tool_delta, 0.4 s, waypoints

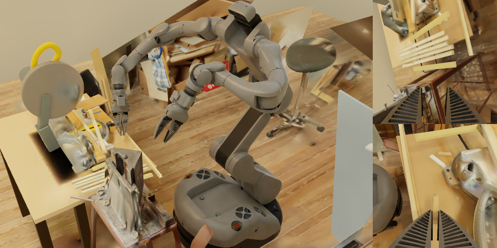R -351 1268 1765, 7 85 -53, -96 -8 -26, 10. L -111 1030 1401, -52 84 -17, 81 54 23, 44. Base. Camera 1320, 0 56 83, 100 0 0

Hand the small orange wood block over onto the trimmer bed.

R628494531485515474494 L500500500500500500501 B500500500
